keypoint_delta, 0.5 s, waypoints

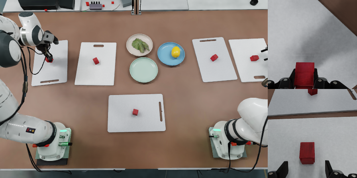R 909 980 624, -68 73 -1, -2 0 100, 67. L -614 982 604, -12 98 -18, 72 -4 -70, 32. Camera 1038, -1 93 36, 100 1 0

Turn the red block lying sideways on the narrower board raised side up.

R500501499502500494501500503 L522527548408451448452447401
